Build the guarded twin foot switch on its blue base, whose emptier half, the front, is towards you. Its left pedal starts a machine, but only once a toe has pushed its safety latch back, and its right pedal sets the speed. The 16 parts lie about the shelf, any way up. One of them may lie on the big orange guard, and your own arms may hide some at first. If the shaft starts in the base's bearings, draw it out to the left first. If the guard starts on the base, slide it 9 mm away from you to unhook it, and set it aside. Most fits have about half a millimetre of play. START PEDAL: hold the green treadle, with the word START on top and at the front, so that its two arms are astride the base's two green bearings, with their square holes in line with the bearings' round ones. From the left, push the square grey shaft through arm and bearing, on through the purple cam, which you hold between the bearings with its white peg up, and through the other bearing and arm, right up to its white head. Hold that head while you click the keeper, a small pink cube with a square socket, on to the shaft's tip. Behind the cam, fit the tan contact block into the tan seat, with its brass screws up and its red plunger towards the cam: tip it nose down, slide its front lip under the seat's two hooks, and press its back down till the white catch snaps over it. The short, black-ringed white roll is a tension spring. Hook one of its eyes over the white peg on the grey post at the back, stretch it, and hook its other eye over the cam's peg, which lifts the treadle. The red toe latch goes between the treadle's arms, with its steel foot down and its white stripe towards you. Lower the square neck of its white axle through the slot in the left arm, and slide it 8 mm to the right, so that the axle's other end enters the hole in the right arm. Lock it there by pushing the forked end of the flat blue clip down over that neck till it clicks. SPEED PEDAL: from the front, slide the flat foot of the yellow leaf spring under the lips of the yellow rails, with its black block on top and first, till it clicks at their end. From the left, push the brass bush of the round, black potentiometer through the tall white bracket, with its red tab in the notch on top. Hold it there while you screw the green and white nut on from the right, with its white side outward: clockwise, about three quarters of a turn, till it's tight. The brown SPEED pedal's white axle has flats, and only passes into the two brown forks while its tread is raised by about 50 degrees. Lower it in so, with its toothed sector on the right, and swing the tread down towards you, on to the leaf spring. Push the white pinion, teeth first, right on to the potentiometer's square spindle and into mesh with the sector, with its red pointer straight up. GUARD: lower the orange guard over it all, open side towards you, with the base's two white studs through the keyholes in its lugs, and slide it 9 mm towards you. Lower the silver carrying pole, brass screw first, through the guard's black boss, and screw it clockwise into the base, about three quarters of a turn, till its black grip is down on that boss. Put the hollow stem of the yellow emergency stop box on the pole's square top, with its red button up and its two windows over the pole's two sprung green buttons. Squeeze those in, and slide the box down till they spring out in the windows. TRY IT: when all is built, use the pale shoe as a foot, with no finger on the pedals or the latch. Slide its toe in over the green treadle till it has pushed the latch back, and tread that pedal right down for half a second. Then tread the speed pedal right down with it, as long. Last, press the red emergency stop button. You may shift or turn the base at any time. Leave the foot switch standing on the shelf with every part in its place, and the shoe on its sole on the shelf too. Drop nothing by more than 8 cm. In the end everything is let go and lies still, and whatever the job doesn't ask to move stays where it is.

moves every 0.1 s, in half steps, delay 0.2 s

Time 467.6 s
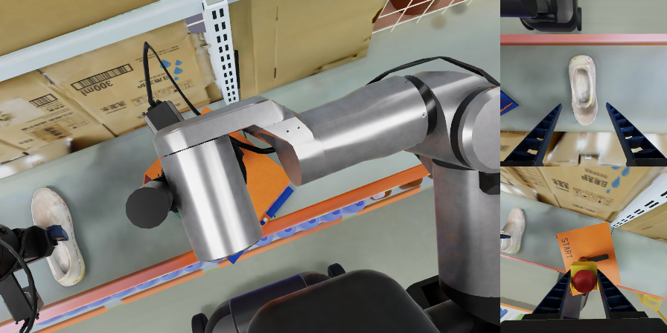C579 R487660280487597522583499555044e557600281 L409696249502600502407502462081e410609184

R484476518505522506490
R484480516503518505490
R500500500500500500490
R500500500500500500490
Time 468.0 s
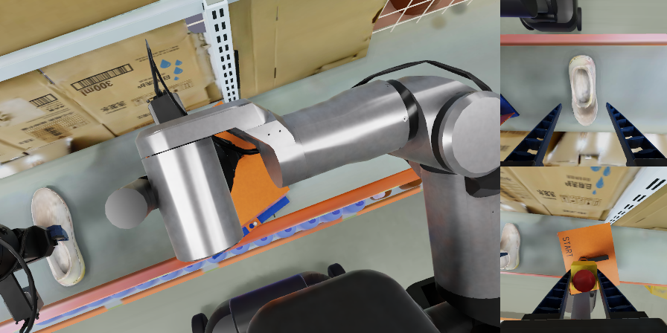C579 R486661282491597524591498541044e554601280 L409696249502600502407502462081e410609184

R507498490498506499490
R505498489
R505498491
R504498493
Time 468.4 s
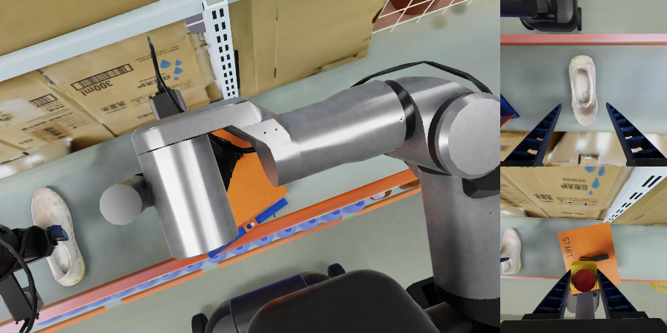C579 R486661282490596525591499541044e553600280 L409696249502600502407502462081e410609184

R504498493
R504498493
R504498493
R504498493
R504498493498500499517
R504498493498500499517
R504498495500498500514
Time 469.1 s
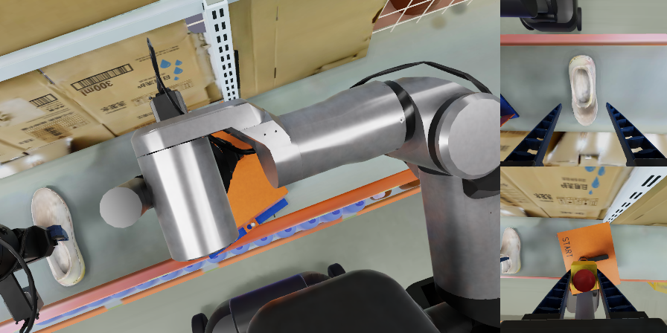C579 R486661281490596525591499541044e553600280 L409696249502600502407502462081e410609184

hold
hold
hold
hold
